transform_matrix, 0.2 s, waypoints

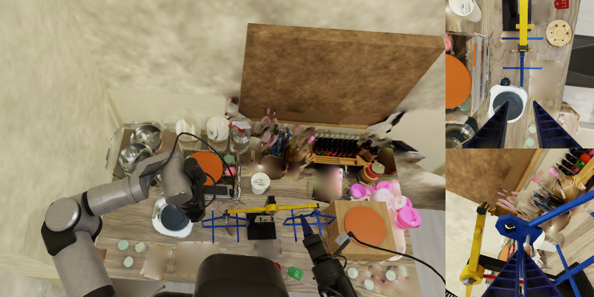R 376 -254 231, 95 28 -11, 5 -50 -87, 7. L 361 76 277, 3 -26 -96, -99 -12 0, 35. Camera 31 14 1301, 48 1 -88, 7 -100 2
right matrix: 0.295 0.047 0.954 0.376 -0.822 -0.496 0.279 -0.254 0.487 -0.867 -0.108 0.231; gripper: 0.007
left matrix: 0.119 -0.992 0.034 0.361 -0.957 -0.124 -0.263 0.076 0.265 -0.001 -0.964 0.277; gripper: 0.035

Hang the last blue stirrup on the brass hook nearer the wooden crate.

right matrix: 0.294 0.046 0.955 0.385 -0.823 -0.497 0.277 -0.254 0.487 -0.867 -0.108 0.231; gripper: 0.000
left matrix: 0.117 -0.993 0.033 0.361 -0.957 -0.122 -0.265 0.076 0.267 0.000 -0.964 0.277; gripper: 0.036
